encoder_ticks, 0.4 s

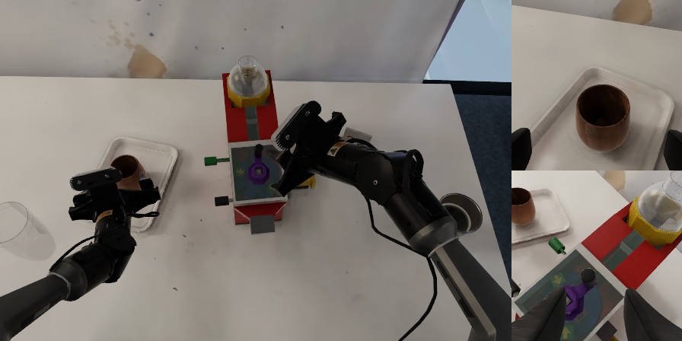R joints 19 85 -75 28 36 -48, 372 -65 294, 58 55 -60, 76 -62 18, 39. L joints -28 84 -35 -82 -36 53, 365 261 149, 82 26 -51, 30 -96 -2, 94. Camera -5 -18 854, 50 0 -86, 2 -100 1
2266,3017,1189,2364,2462,1505,39,1724,3009,1651,1115,1633,2648,94

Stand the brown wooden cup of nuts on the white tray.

2266,3017,1189,2364,2462,1505,40,1724,2998,1645,1096,1648,2669,95
